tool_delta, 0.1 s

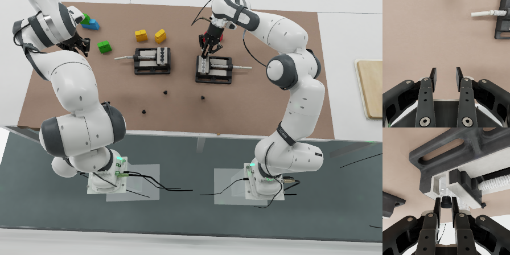R 80 1097 751, -34 79 -50, 82 0 -57, 18. L -478 933 642, 0 100 0, 100 0 4, 35. Camera 1177, 1 95 31, 100 -1 0

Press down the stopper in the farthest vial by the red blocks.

R503500503500501500483 L500500500500500500499
